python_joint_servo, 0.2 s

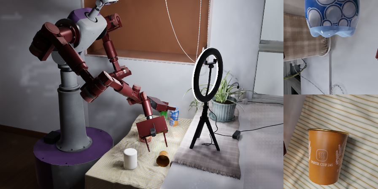R joints -1 79 160 73 24 -79 -15, 570 -241 105, 42 -39 -82, -89 -35 -29, 92. L joints 27 94 133 67 58 -85 -91, 505 255 146, 67 67 -33, -70 71 0, 92. Camera 1000 -1676 957, -32 88 -34, 94 34 0
right.servo_j([-0.013, 1.376, 2.799, 1.267, 0.422, -1.380, -0.267])
right.gripper.move(0.092)
left.servo_j([0.465, 1.648, 2.317, 1.170, 1.015, -1.486, -1.585])
left.gripper.move(0.092)

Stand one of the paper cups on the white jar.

right.servo_j([-0.013, 1.398, 2.866, 1.233, 0.494, -1.346, -0.251])
left.gripper.move(0.091)
